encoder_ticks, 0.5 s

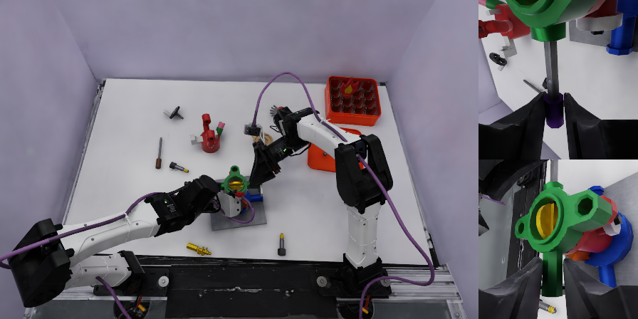R joints 23 119 87 -63 -69 -45, 258 -27 131, -40 84 -35, 70 4 -71, 20. L joints -54 68 37 -18 -23 48, 243 125 119, 68 -25 -69, -72 -4 -69, 17. Camera -166 15 965, 51 0 -86, 0 -100 0
2313,3398,3040,1331,1259,1540,20,1432,2824,2473,1847,1784,2599,17

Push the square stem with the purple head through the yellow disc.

2313,3398,3040,1329,1258,1539,16,1405,2858,2498,1854,1763,2572,0
